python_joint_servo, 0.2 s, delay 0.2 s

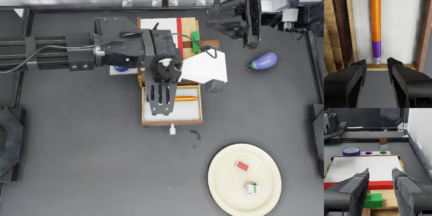R joints -58 16 43 -59 -73 27, 260 -103 175, 5 100 0, 100 -5 -1, 26. L joints 11 25 -8 2 76 11, 100 21 114, 3 5 -100, -100 -1 -3, 24. Camera -116 8 679, 30 1 -95, -1 -100 -1
right.servo_j([-1.006, 0.273, 0.754, -1.028, -1.268, 0.466])
right.gripper.move(0.026)
left.servo_j([0.193, 0.429, -0.142, 0.037, 1.329, 0.185])
left.gripper.move(0.024)

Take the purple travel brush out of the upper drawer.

right.gripper.move(0.027)
left.servo_j([0.201, 0.446, -0.121, 0.027, 1.311, 0.187])
left.gripper.move(0.023)
